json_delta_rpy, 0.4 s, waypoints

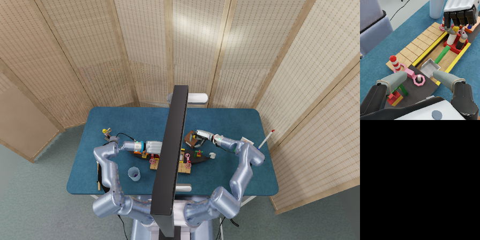R 421 -125 177, -48 66 -58, 82 58 -2, 38, tips 3 69 132, 5 129 139, -7 87 84, -25 86 81, -44 91 80. L 399 107 77, 19 -10 -98, -4 -99 9, 19, tips -1 72 135, 1 116 142, 11 83 87, 29 83 82, 48 89 80. Camera -164 -31 1333, 55 0 -83, 2 -100 2

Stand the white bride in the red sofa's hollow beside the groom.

{"right": {"position": {"x": 0.0, "y": -0.2, "z": -0.1}, "grip": 0.44, "thumb": {"thumb_x": 0.0, "thumb_y": 0.3, "thumb_z": -0.1}, "index": {"index_x": 0.0, "index_y": -0.5, "index_z": -0.1}}, "left": {"position": {"x": 2.4, "y": 6.1, "z": -2.6}, "rotation": {"roll": 0.6, "pitch": 0.3, "yaw": 0.1}, "grip": 0.00, "thumb": {"thumb_x": 0.0, "thumb_y": -0.1, "thumb_z": 0.0}, "index": {"index_x": 0.0, "index_y": -0.2, "index_z": -0.1}}}
